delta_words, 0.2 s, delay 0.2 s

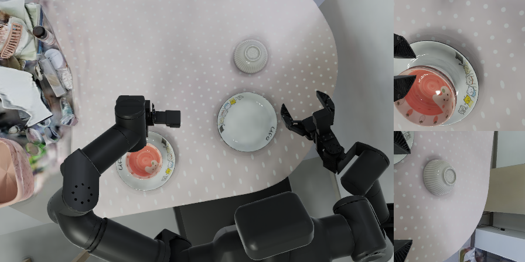R 322 1355 162, -27 59 76, 93 -3 36, 108. L -177 1417 29, -4 95 -30, 2 -30 -95, 26. Camera 1540, 0 100 4, 100 0 0

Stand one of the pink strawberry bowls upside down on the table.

L down 14 near 7 tipright 2 close 8
